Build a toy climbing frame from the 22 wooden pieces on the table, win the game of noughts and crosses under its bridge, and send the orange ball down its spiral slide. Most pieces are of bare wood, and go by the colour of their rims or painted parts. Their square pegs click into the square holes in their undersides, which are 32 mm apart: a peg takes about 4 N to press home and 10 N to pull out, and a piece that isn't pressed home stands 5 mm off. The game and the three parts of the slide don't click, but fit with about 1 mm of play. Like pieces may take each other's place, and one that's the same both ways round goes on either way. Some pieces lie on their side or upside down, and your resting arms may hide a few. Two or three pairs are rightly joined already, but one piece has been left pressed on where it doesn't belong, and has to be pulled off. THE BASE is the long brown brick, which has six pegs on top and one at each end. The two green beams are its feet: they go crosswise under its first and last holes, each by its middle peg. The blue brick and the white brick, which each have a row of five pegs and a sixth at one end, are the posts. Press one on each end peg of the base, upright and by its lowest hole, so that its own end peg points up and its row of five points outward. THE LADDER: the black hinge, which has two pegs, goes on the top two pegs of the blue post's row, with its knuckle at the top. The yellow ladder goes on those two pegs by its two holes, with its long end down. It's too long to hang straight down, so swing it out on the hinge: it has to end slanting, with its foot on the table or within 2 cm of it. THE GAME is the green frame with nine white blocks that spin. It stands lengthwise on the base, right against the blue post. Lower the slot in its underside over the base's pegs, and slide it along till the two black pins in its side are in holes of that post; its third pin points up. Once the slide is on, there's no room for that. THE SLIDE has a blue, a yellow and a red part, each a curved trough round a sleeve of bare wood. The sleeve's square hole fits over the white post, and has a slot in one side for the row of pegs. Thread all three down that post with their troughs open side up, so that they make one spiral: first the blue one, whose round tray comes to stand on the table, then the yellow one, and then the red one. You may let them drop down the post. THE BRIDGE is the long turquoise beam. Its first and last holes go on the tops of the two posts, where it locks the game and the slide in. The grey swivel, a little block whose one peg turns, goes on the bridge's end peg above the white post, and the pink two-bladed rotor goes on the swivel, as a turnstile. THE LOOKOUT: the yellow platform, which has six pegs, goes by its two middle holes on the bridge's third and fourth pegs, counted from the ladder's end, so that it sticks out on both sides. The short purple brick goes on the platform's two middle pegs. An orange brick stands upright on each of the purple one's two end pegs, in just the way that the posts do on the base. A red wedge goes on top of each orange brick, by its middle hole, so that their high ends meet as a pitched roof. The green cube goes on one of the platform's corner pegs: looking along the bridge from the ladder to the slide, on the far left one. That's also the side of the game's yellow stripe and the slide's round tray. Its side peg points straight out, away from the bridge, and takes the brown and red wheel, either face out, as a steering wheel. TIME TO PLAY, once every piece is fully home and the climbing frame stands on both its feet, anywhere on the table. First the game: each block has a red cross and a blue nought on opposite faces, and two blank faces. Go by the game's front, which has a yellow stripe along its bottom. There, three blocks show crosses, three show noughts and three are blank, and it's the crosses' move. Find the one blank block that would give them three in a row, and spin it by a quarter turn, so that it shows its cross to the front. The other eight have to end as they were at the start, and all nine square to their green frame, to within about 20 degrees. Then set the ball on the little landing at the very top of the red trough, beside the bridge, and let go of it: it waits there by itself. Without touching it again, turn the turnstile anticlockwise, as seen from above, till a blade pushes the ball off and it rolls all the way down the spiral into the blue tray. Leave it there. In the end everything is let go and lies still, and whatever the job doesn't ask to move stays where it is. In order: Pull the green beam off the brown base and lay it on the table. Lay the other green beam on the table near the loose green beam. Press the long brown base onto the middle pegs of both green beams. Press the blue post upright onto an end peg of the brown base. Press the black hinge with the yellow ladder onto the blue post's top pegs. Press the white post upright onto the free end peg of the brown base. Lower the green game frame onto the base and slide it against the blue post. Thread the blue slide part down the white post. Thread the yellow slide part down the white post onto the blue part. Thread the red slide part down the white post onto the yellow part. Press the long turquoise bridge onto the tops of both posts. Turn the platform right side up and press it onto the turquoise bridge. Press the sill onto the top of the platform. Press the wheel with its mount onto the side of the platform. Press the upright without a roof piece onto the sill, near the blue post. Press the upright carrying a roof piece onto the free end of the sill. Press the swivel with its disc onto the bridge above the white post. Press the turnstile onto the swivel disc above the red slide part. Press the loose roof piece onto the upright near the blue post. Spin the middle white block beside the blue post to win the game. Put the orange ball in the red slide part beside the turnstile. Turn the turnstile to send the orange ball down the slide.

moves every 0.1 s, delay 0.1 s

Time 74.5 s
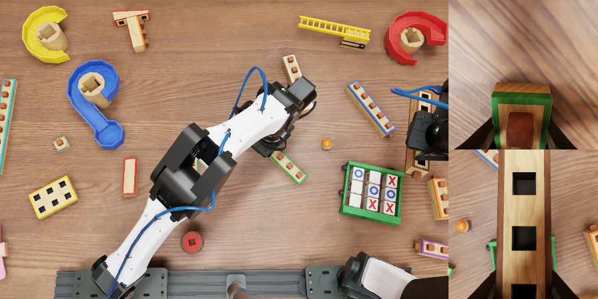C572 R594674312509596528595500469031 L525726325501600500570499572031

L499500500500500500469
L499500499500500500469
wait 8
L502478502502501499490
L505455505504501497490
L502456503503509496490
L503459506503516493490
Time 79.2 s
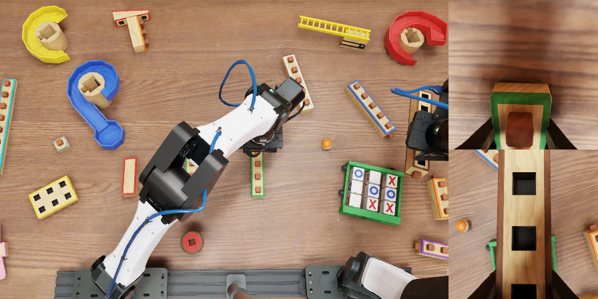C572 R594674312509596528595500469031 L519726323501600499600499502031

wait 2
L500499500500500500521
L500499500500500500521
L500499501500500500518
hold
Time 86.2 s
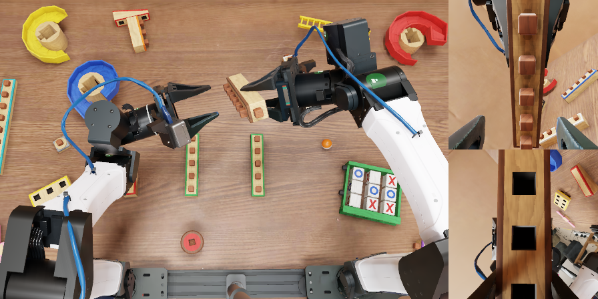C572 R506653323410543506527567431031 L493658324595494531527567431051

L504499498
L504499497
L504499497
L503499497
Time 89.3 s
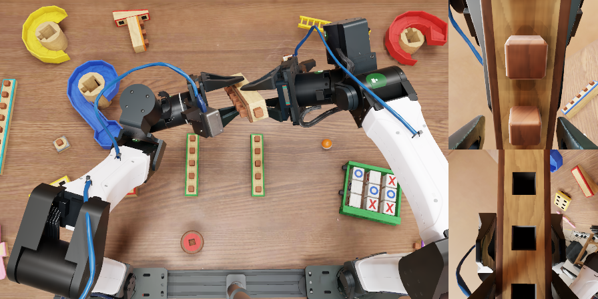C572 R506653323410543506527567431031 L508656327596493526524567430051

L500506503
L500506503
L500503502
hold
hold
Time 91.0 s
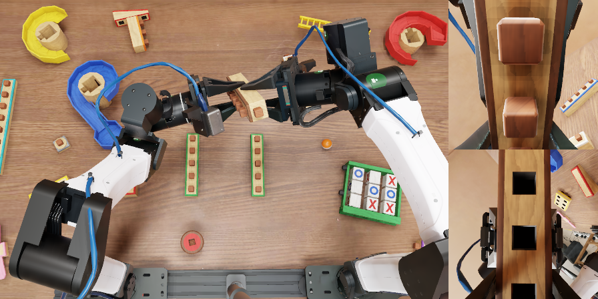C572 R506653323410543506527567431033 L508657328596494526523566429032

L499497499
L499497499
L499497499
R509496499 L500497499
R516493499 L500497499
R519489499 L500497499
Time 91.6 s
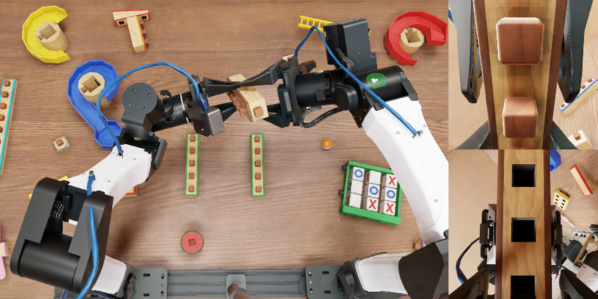C572 R507653322410543505528565430051 L508658328596495526523566428032

R515489502504499501500 L500497499
R512491501504499501500 L499497499
R512494500 L499497499
R513494501 L500497499
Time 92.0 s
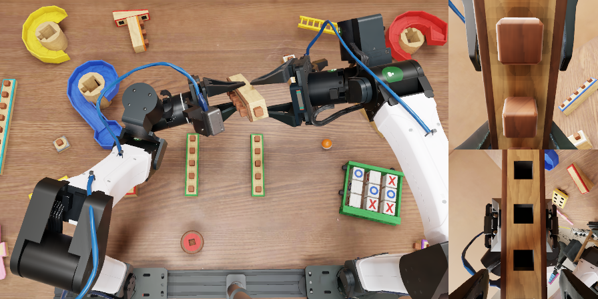C572 R511650322410543505528566430051 L508658328596495526523566428032

R512493502 L500497498
R510494502 L500498499
R510496502 L500498499
R510497502
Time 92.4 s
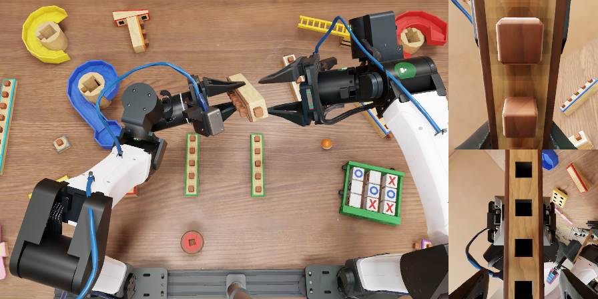C572 R515648321410543506528566430051 L508658328596494526523566429032

R508498502
R506498503
R504499502
R503500502
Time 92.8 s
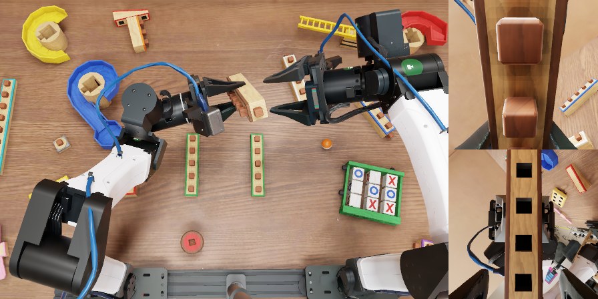C572 R516647321410543506528567431051 L508657328596494526523566429032

R503501502
R503501502
R502501502
hold
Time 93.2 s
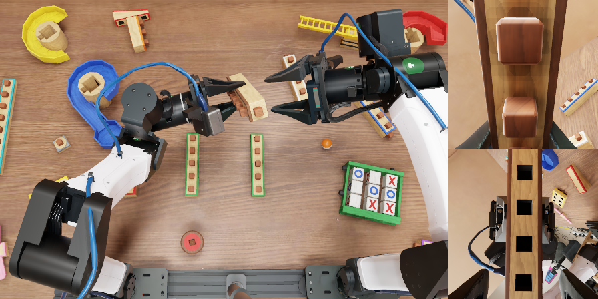C572 R517647322410543506528567431051 L508657328596494526523566429032

hold
hold
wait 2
L486494496499497498490
L473488493498493495490
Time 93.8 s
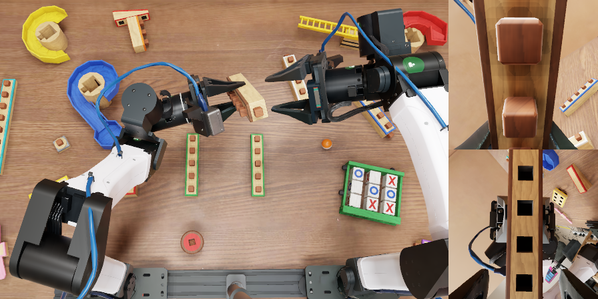C572 R517647322410543506528567431051 L508657328596494526523567429032

L463484490496491494490
L471491494493493495490
R500502485500498498500 L471494494491493494490
R501504470501497496500 L468496492490492492490
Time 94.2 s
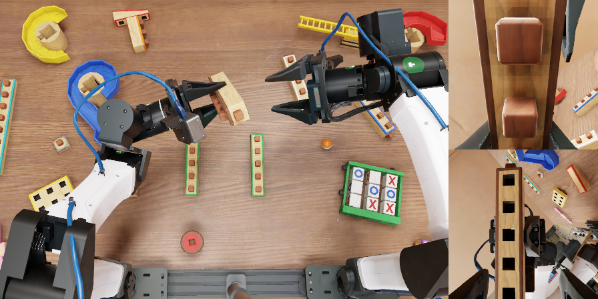C572 R517647322410543505528567431051 L499650324594488533532567433032

R500506458504496495500 L462493491489490491490
R501505463505497495500 L472496494489492493490
R501509462505497495500 L480500502487492493490
R502516460503496494500 L485505509485491494490
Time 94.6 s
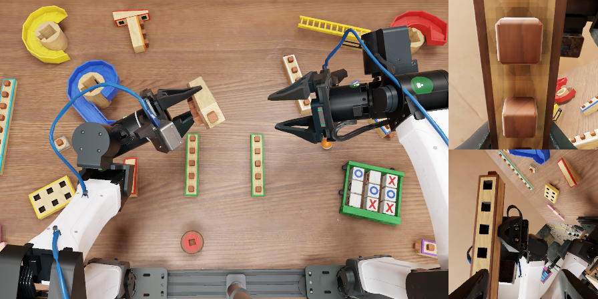C572 R518647312411545505531568433051 L490646321589483542542562434032

R503519454503496493500 L484508514483488493490
R502514464503496494500 L486507512487490495490
R503517464504496493500 L492504517489489496490
R504523462504495493500 L498504522489489498490
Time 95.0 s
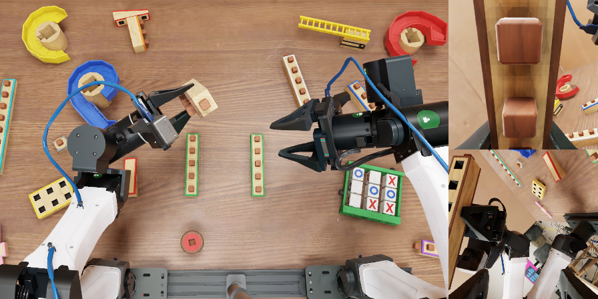C572 R519649301412548503535569437051 L486646322585485550550552431032

R506526455504495492500 L502499525490488499490
R505519468503496494500 L501492519496491499490
R505524471507494493500 L500494520497489501490
R505533471511492491500 L501503523492488503490
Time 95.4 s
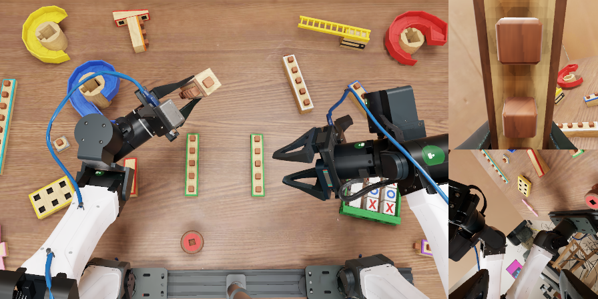C572 R521653290414552502541570441051 L487649328580492560557543430032

R505533472511492491500 L502504521493489504490
R506532477515490491500 L502505521493487507490
R506537480517489490500 L503511521491486510490
R505540484519487488500 L505518520490487513490
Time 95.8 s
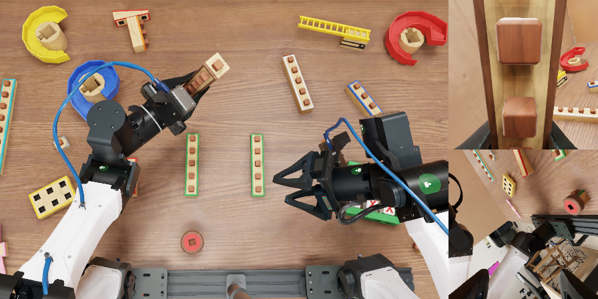C572 R522661282418557501550573453051 L489654333573506568562536430032

R505538488520486488500 L504522520490487515490
R504536494521486488500 L503524516490488518490
R503535497521486488500 L503527513489489520490
R503532500521486489500 L501524508491491522490
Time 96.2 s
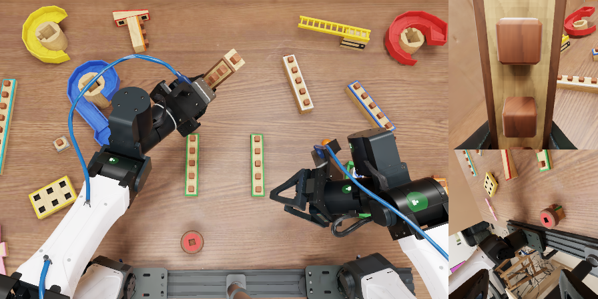C572 R522670279423563503561576476051 L491663335563530572563535431032

R503531502521486489500 L501521506493493522490
R502531503521486489500 L500519503494495522490
R502530503521486489500 L499520501493497523490
R502529503521486489500 L499521498492498523490
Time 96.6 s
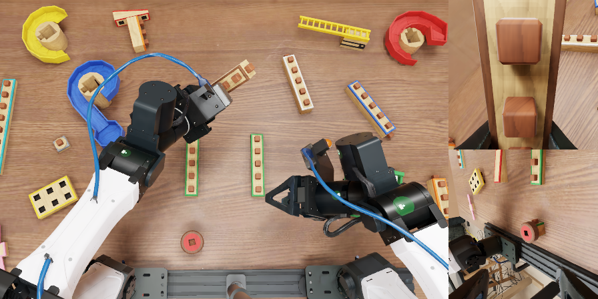C572 R521676281427568506568573502051 L491672333549553569558539429032

R502529504521486488500 L500520497492500522490
R502529504521486488500 L501520496492502522490
R502529504520486488500 L501521495491503521490
R502529504519486488500 L503522495490505520490
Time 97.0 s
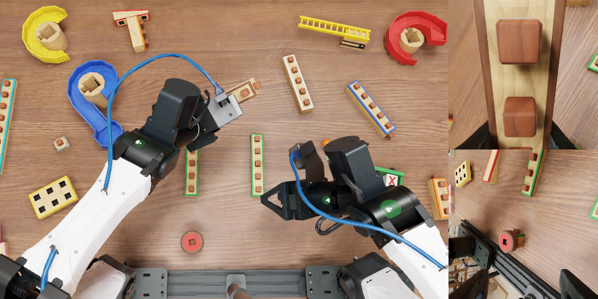C572 R520682283431571511571565528051 L491679329535572560547542422032

R502529504519486488500 L505524494489506519490
R502529503519486488500 L506525493488508518490
R502529502519486487500 L506526492487508517490
R502529502519486487500 L507526491485509516490
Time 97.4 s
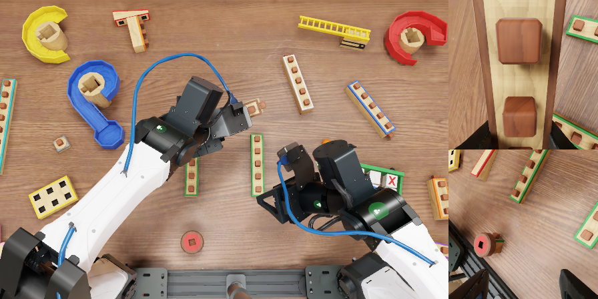C572 R519687286434574517570551550051 L492687324523586546532538413032

R502529503520486487500 L509527491485509515490
R503528503520487487500 L510528489484510514490
R503526502520487487500 L511528486483510513490
R504525502520487487500 L509528485482510512490
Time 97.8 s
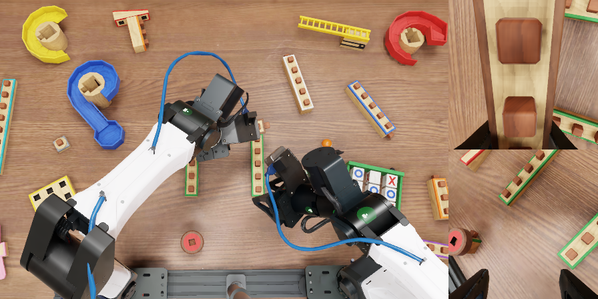C572 R517692287438575523564532569051 L494695319511596527519524405032

R504524502520487487500 L509527484482510512490
R504524502520487487500 L507528484482510513490
R503523502520487487500 L506528483482510512490
R503522501520487487500 L504531489488507508490
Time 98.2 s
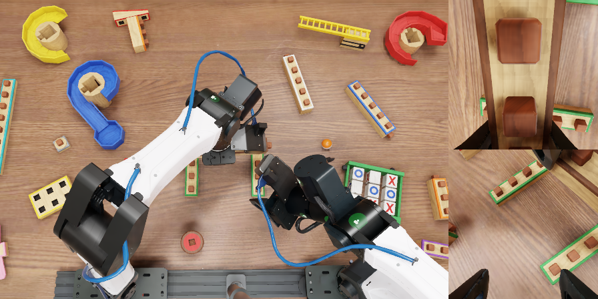C572 R516696289440574530555511583051 L495703314498600508507508401032

R504521500518489487500 L503531495493504504490
R506518499514492489500 L501526497496502503490
R506518500515492489500 L499521495496501503490
R504517500517490489500 L497518492495501503490
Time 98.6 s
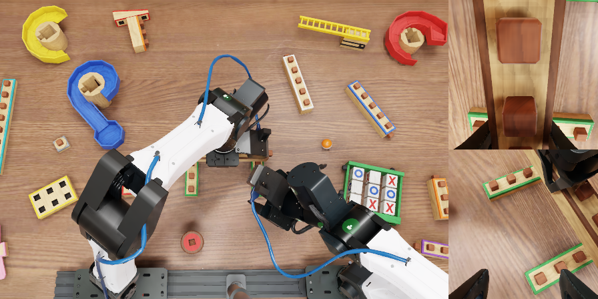C572 R515698290442573536545491589051 L496708313495600503503503400032

R504518499519489488500 L497515492495501503490
R505518499520489487500 L497514493495501503490
R506518499521489486500 L497514493495501503490
R506517499521490486500 L497514493495501503490
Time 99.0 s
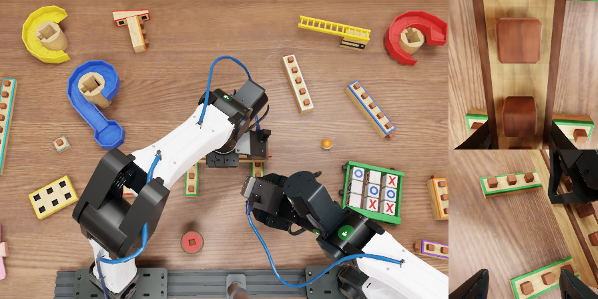C572 R514700291442569543532471590051 L496709313494600503503503400032

R506516499521490485500 L498512493496501502490
R507516499521490485500 L499507495
R508515499522491485500 L500503497
R509515498522491485500
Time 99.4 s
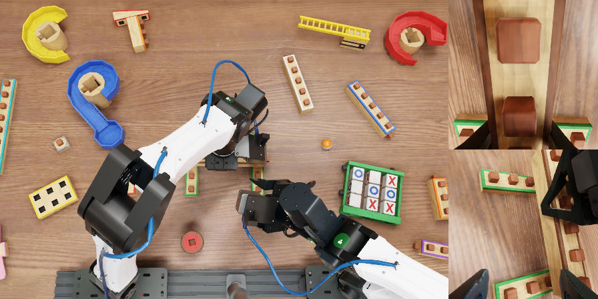C572 R512702291442564550516449584051 L495712312492600500502500400032

R510514498522492485500
R510512498522492485500
R510509499522493485500
R509506500522493486500
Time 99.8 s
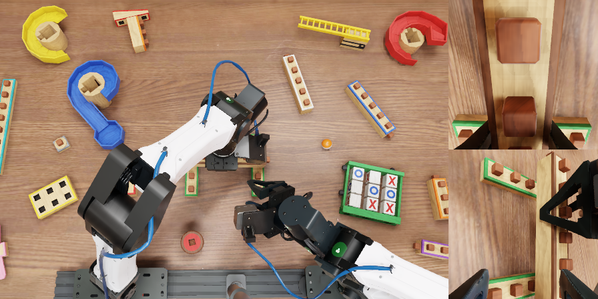C572 R512703290442558557501430571051 L495713311492600499502499400032

R509504500522494486500
R509504499522494486500
R510506499516497489500
R511508499509500491500
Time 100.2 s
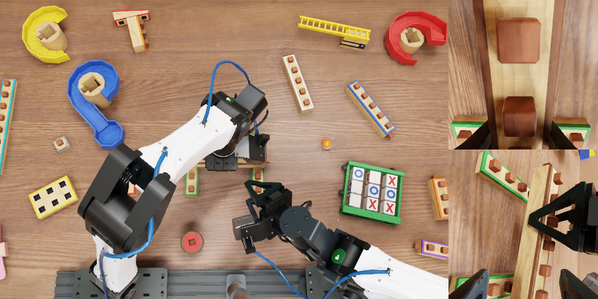C572 R511701291441550564488417554051 L495713311492600499502499400032

R511509499504501494500
R509509498502502496500
R509509498501502497500
R509508498501502498500
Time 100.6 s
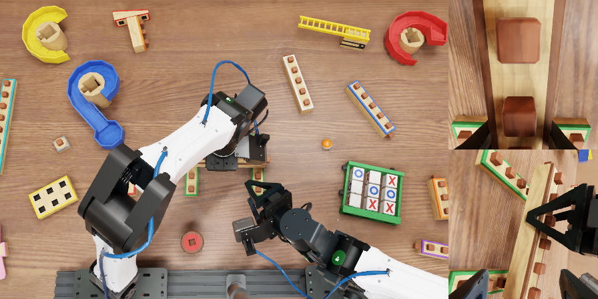C572 R512701291443549566483415549051 L496713311492600499502499400032

R506506498
R503502499
hold
hold
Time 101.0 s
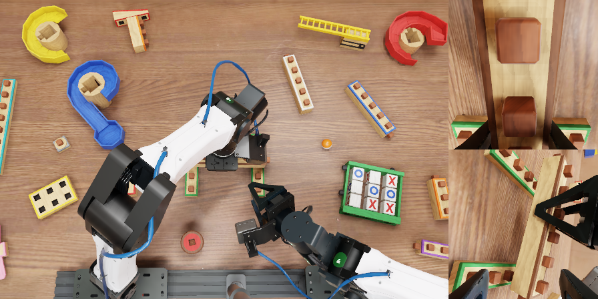C572 R514703290445550567482415549051 L496713311492600499502499400032

hold
hold
hold
L500503500
L501505500499501499490
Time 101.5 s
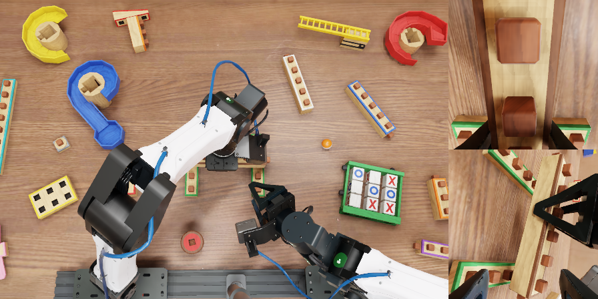C572 R514703291445549567482414548051 L496713311493600499502499400032

L501507500
L501505500
hold
hold
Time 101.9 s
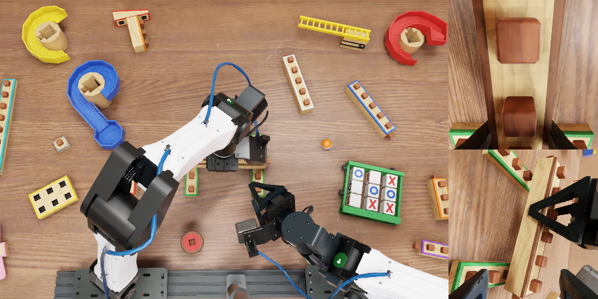C572 R514703291445549567482414548051 L496715311493600498501498400032

hold
hold
L499500500
L499501500
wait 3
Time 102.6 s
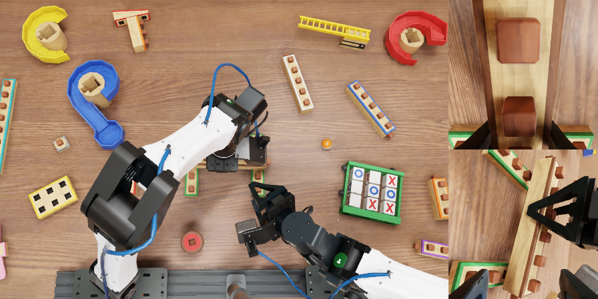C572 R514703291445549567482414548051 L496715311493600498501498400032

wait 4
L500500500
L500501500
hold
hold
L499501500
L500502500
L500502500
L499505500
L499507500
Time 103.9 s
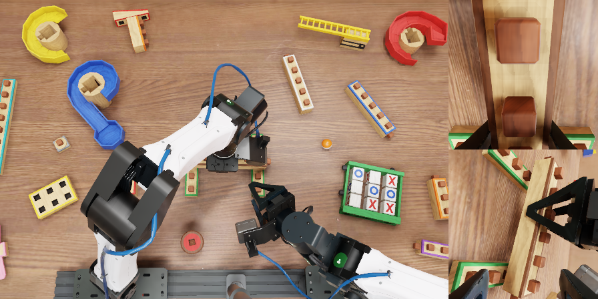C572 R514703291445549567482414549051 L496715311494600498501499400032

L499506499
L500504500
L500502500
hold
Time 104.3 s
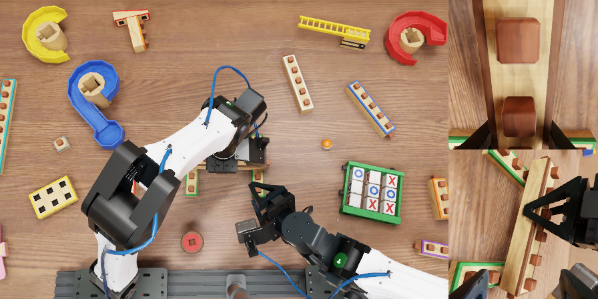C572 R514703291445549567482414549051 L496717311494600498501498400032

hold
hold
hold
hold
hold
hold
L499500501499500499490
L499500501
L499500500
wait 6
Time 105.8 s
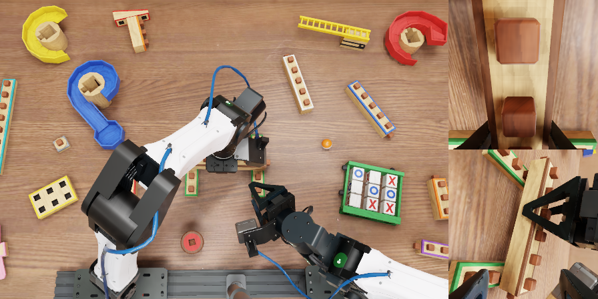C572 R514703291445549567482414549051 L496717311494600498500498400032

hold
hold
L499499500
L498500500500500499490
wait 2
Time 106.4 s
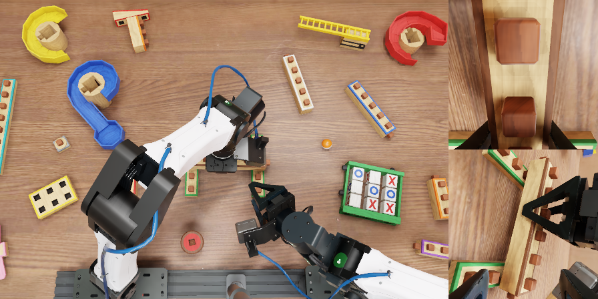C572 R514703291445549567482414549051 L496717311495600497500497400032

L498499500
L498499500
L498499500
L498499500
L498498500
L499498500
L499498500
L499498501
hold
hold
hold
hold
hold
hold
hold
hold
hold
L501499501
L501499501
hold
hold
L501499501
L501499501
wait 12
L502500501
L502500501
L502500501
L502500501
L501500501
hold
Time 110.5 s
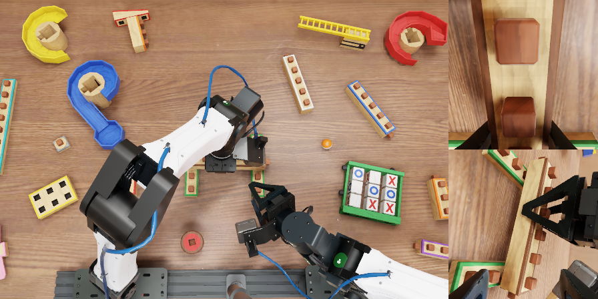C572 R514703291445549567482414549051 L496717311496600497500497400031

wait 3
L501501500
hold
L501501500500499499490
hold
L500502498
L500502498
L500502498
L500502498
L500502498499500499490
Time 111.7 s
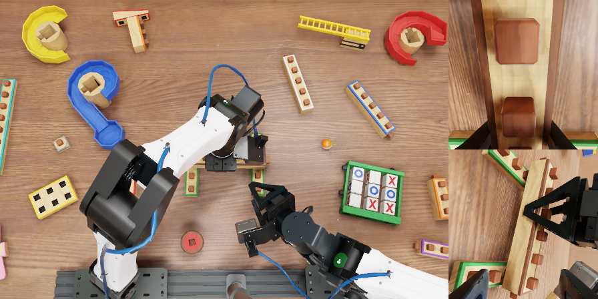C572 R514703291445549567482414549051 L496717312496600498501498400031

L500502498
L499503498
L499503498
L498502498
L498502498499500499490
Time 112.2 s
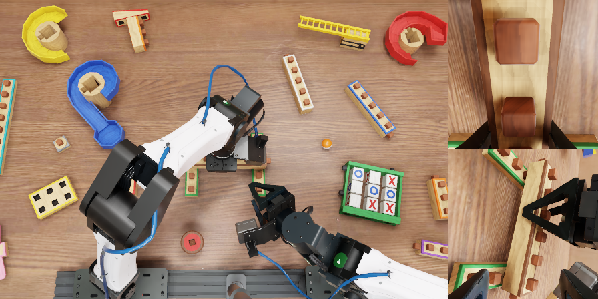C572 R514703291445549567482414549051 L496717312497600498501498400031

L498502499
hold
hold
hold
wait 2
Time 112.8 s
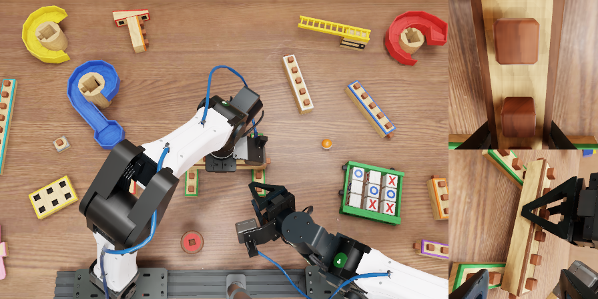C572 R514703291445549567482414549051 L496718312497600498501498400031

L499503499500501498490
L500504499500501496490
L500503499
hold
